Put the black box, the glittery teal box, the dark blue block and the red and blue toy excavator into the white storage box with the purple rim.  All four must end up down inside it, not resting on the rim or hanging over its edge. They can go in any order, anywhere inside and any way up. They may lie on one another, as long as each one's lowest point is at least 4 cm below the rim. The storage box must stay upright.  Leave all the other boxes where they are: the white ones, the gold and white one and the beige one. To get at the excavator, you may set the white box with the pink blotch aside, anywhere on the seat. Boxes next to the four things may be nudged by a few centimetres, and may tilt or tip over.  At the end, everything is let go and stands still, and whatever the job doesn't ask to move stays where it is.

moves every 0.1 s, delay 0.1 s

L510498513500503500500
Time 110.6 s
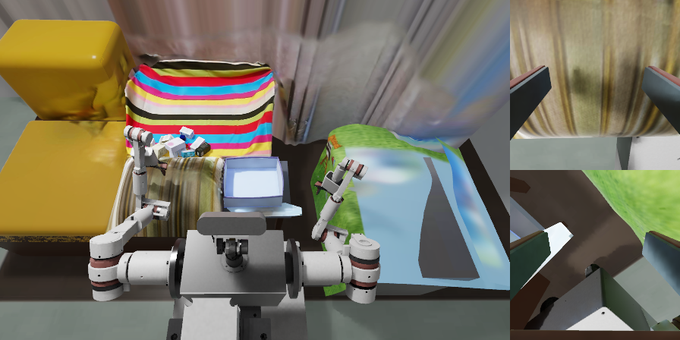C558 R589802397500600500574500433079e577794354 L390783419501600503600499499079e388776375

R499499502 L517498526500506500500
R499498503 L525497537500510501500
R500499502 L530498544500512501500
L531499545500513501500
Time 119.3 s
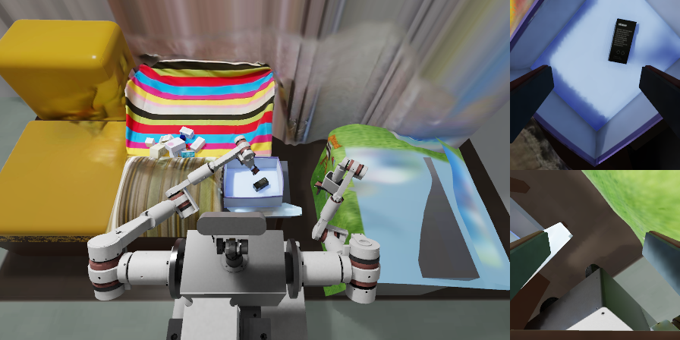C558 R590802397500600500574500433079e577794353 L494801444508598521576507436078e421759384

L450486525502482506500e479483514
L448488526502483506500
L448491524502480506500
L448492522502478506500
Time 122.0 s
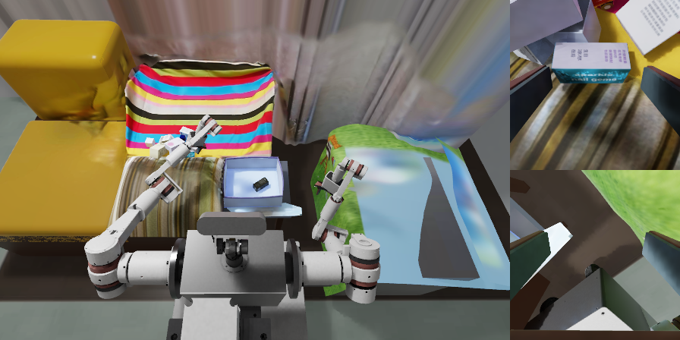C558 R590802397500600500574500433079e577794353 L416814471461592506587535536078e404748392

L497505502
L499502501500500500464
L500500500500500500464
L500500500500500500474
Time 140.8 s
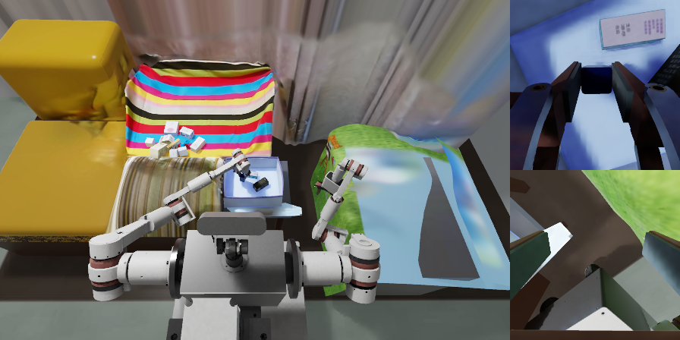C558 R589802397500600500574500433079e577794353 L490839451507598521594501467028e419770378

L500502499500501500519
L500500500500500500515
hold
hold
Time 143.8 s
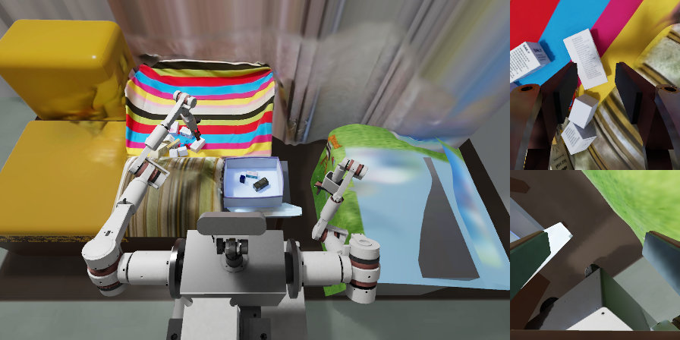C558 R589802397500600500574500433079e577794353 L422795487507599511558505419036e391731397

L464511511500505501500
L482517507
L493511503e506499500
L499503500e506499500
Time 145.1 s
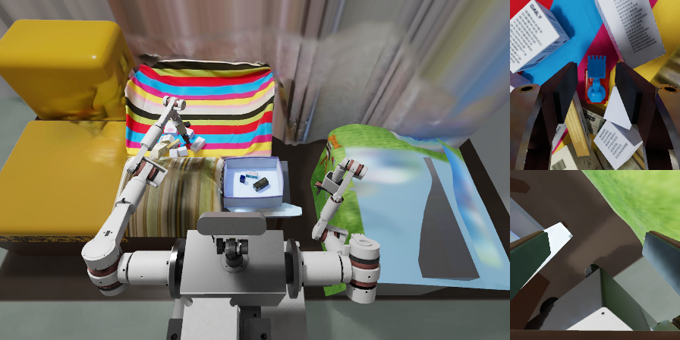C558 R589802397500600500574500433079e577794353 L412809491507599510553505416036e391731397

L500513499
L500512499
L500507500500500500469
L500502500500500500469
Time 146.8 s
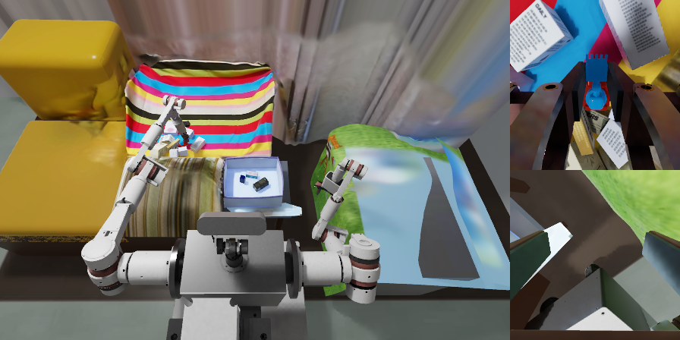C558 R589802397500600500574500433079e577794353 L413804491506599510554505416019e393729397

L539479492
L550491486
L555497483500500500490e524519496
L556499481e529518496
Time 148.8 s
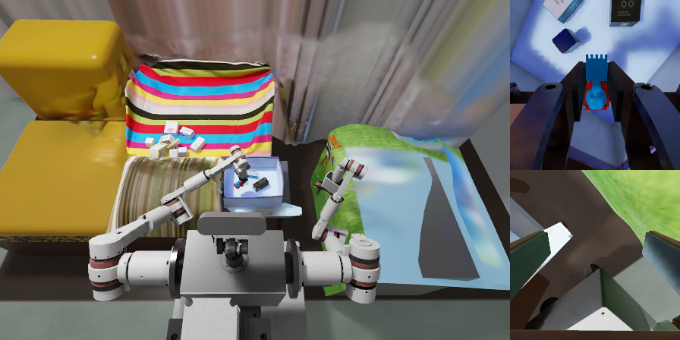C558 R589802397500600500574500433079e577794353 L490827435507599511557505418019e416771378

L499530499
L499521499
L500518500
L499517500
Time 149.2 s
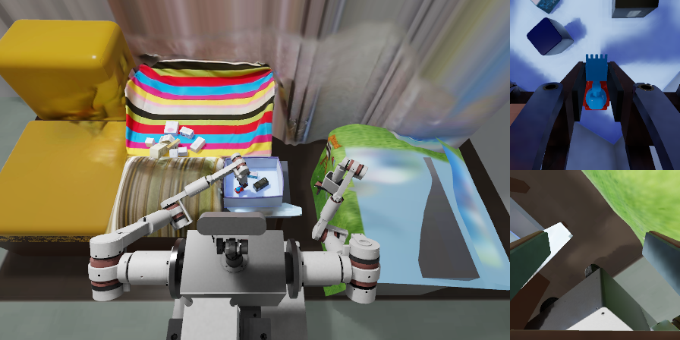C558 R589802397500600500574500433079e577794353 L490838435507599511557505418019e415774375

L499509499500499501520
L500502499500499501520e504503496
L501500500500500500515
hold
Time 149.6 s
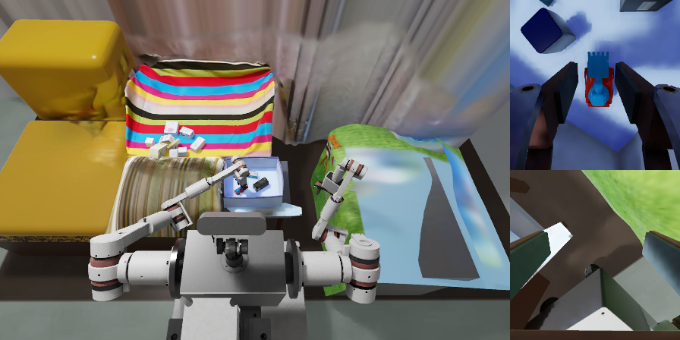C558 R589802397500600500574500433079e577794353 L489840435505599511557506418037e416775374

hold
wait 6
L499485499
L499469498
L500457499
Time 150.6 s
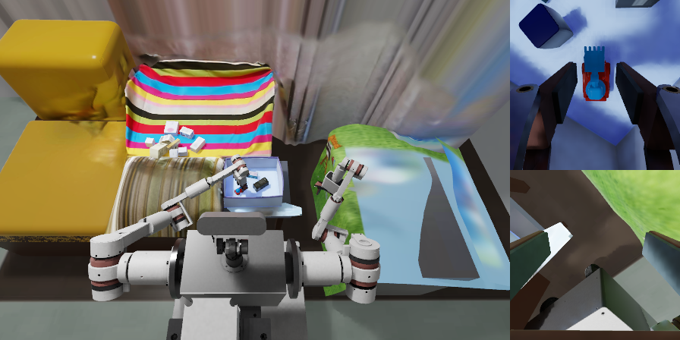C558 R589802397500600500574500433079e577794353 L488835434505599510557506418037e416774375

L500449500
L500447500
L500447499
L500456499
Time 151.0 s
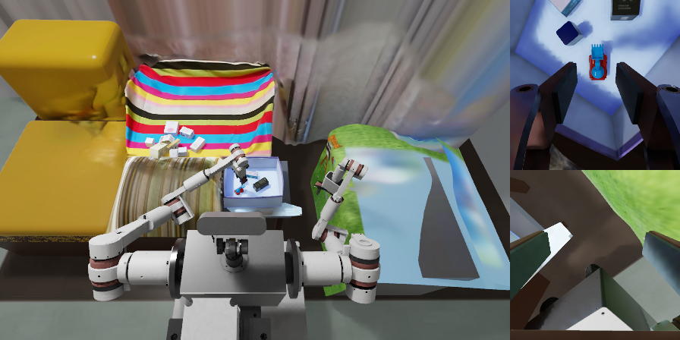C558 R589802397500600500574500433079e577794353 L487813433505599510557506418037e417767380

L500465500
L501482501e497487508
L501495501e495493505
hold
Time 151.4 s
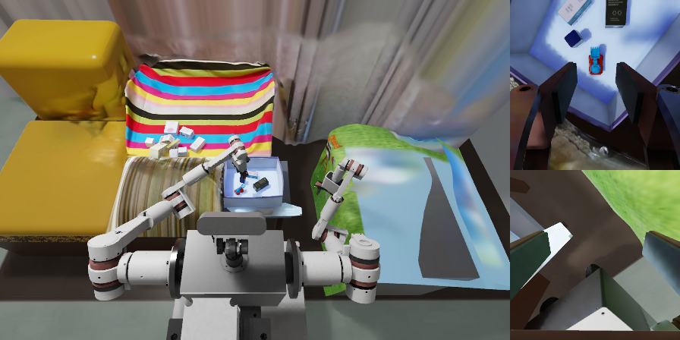C558 R589802397500600500574500433079e577794353 L489803433506599511557505418037e418762383

hold
hold
hold
hold
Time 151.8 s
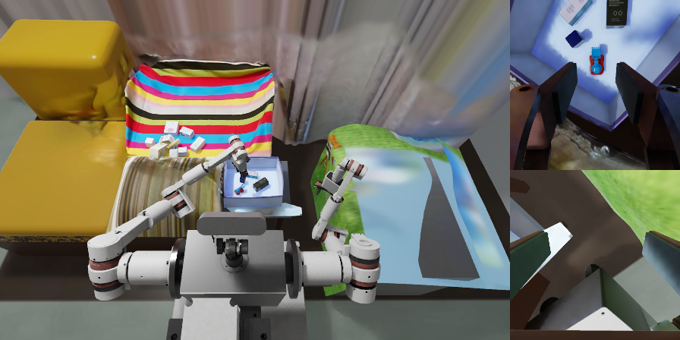C558 R589802397500600500574500433079e577794353 L489803433506599511557505418037e418762383

hold
hold
hold
hold
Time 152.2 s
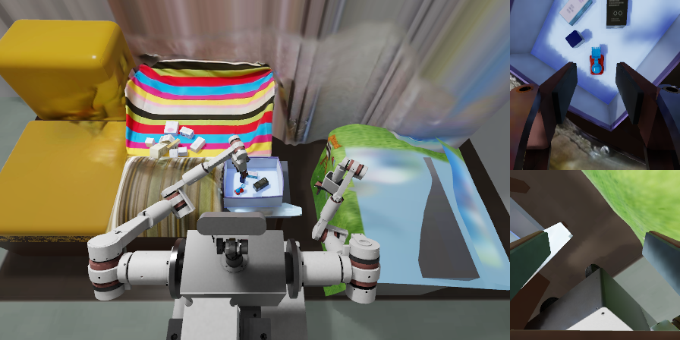C558 R589802397500600500574500433079e577794353 L489803433506599511557505418037e418762383

hold
hold
hold
hold
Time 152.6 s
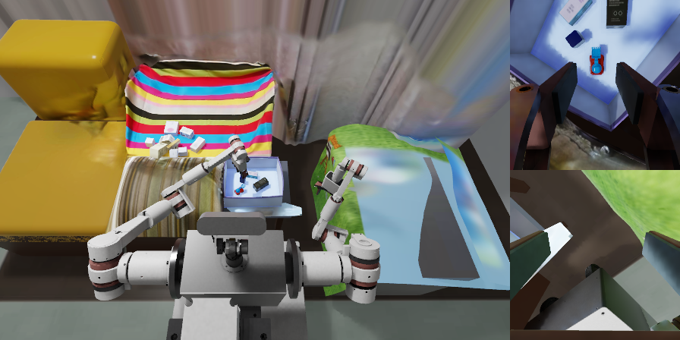C558 R589802397500600500574500433079e577794353 L489803433506599511557505418037e418762383

done
